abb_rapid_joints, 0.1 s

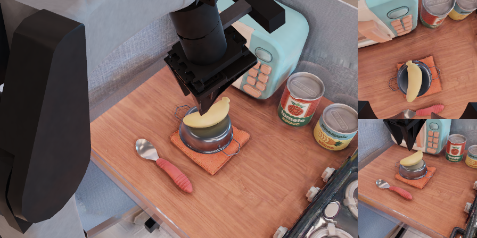R joints 15 97 82 -62 10 30, 317 77 131, 27 -11 -96, -28 -96 3, 43. Camera 33 -156 593, 42 40 -81, 68 -73 0
MoveAbsJ [14.9,96.8,82.4,-61.6,9.8,29.7], vmax, fine, tool0;
g_MoveTo 43.2;

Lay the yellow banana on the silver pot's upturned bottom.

MoveAbsJ [15.5,95.7,83.5,-61.8,10.6,31.1], vmax, fine, tool0;
g_MoveTo 44.0;
